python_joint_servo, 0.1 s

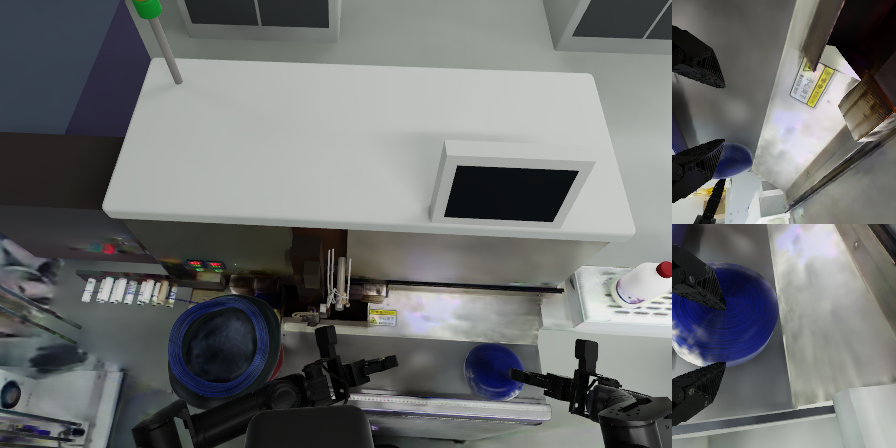R joints -48 -72 114 -57 -111 7 42, 296 -530 40, 40 43 -81, -6 -87 -49, 61. L joints -24 22 -73 -90 99 6 22, 330 -179 86, 34 -73 -59, -4 -64 77, 61. Camera 75 -40 1342, 47 -1 -88, -2 -100 -1
right.servo_j([-0.841, -1.252, 1.982, -0.990, -1.934, 0.130, 0.741])
right.gripper.move(0.061)
left.servo_j([-0.416, 0.377, -1.275, -1.569, 1.723, 0.097, 0.385])
left.gripper.move(0.061)

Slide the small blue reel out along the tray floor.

right.servo_j([-0.844, -1.257, 1.976, -1.027, -1.943, 0.127, 0.737])
right.gripper.move(0.060)
left.gripper.move(0.060)
